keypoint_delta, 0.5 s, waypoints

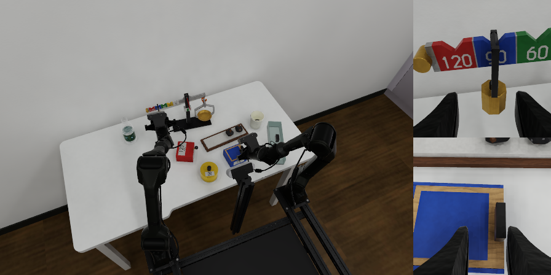R 180 1097 703, -29 75 60, 90 0 44, 25. L -232 1024 856, -25 26 93, 96 0 26, 39. Camera 1181, 0 81 58, 100 0 0

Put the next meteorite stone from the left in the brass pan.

R461494532470472517517477532 L500500500504500501495500499
